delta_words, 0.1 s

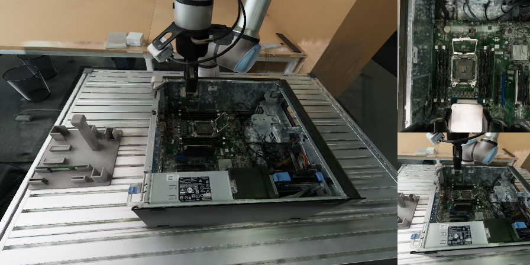R -2 314 407, -1 100 0, 7 0 -100, 45. Camera 511, 6 77 63, 100 -8 0

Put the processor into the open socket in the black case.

R right 32 down 74 near 5 tipaway 0 close 40
